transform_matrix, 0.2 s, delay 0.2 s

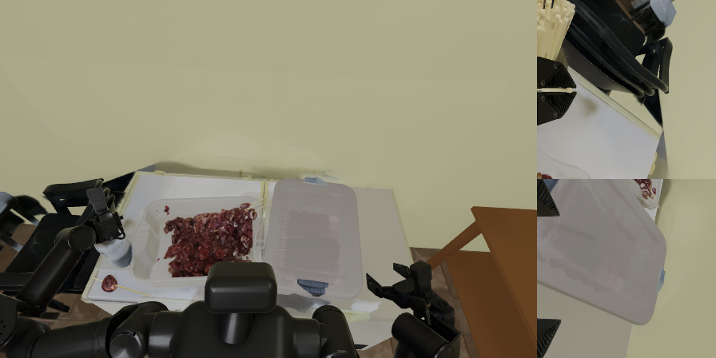R 262 -438 339, 74 33 -59, 39 -92 -3, 103. L 425 578 271, 48 47 -74, 57 -81 -15, 3. Camera -111 -61 1265, 62 1 -78, 5 -100 3
right matrix: 0.555 0.389 0.735 0.262 0.207 -0.921 0.331 -0.438 0.806 -0.031 -0.591 0.339; gripper: 0.103
left matrix: 0.668 0.572 0.476 0.425 0.353 -0.807 0.473 0.578 0.655 -0.148 -0.741 0.271; gripper: 0.003

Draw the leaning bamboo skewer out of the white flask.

right matrix: 0.552 0.390 0.737 0.263 0.207 -0.920 0.332 -0.437 0.808 -0.031 -0.589 0.340
left matrix: 0.664 0.572 0.482 0.450 0.351 -0.807 0.474 0.581 0.661 -0.145 -0.737 0.364; gripper: 0.000
